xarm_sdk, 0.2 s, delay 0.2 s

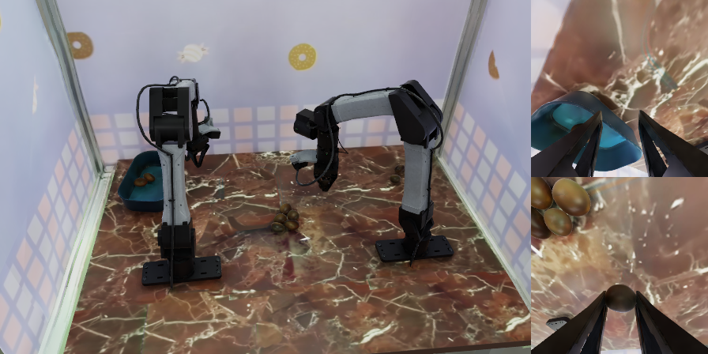R 227 -112 78, -3 -4 -100, 96 -28 -2, 38. L 380 276 84, -4 -1 -100, -77 -64 3, 50. Camera -772 191 944, 77 -10 -63, -12 -99 0
right.set_servo_cartesian([226.7, -111.5, 77.7, -179.1, 2.4, 73.7])
right.set_gripper_position(330)
left.set_servo_cartesian([379.7, 275.9, 84.0, 178.2, 1.0, -50.1])
left.set_gripper_position(435)

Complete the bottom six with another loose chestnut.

right.set_servo_cartesian([189.0, -74.4, 83.3, -179.4, 1.0, 73.5])
right.set_gripper_position(282)
left.set_servo_cartesian([380.7, 347.1, 83.9, 178.8, 0.9, -54.6])
left.set_gripper_position(434)
